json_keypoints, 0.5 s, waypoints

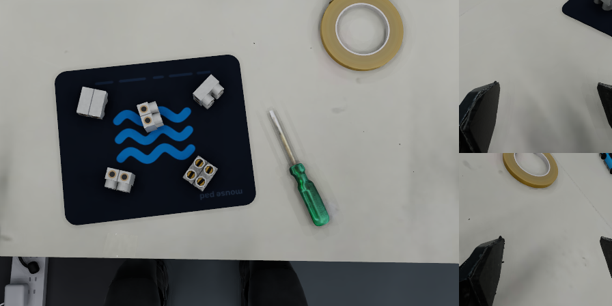R 272 -355 95, 72 43 -55, 68 -62 40, 80. L 244 323 54, 73 -41 -55, -60 -77 -21, 80. Camera 143 4 728, 14 -4 -99, -1 -100 4
{"right": {"points": [186.3, -406.9, 161.4, 238.5, -324.7, 75.3, 306.1, -386.2, 115.4]}, "left": {"points": [156.7, 373.0, 120.1, 213.9, 284.7, 43.8, 273.8, 361.7, 64.7]}}

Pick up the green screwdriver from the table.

{"right": {"points": [164.8, -368.1, 158.3, 227.1, -296.4, 77.1, 272.6, -343.7, 100.0]}}
